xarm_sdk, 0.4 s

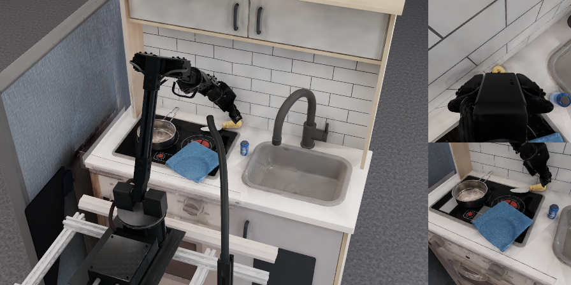R 437 -35 53, 47 -28 -84, -60 -80 -8, 47. Camera -728 -428 930, 73 28 -62, 35 -94 0
arm.set_servo_cartesian([436.7, -35.1, 52.6, -174.8, -32.9, -39.7])
arm.set_gripper_position(779)

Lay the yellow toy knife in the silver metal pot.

arm.set_servo_cartesian([436.3, -36.4, 16.4, -176.4, -32.2, -38.8])
arm.set_gripper_position(796)
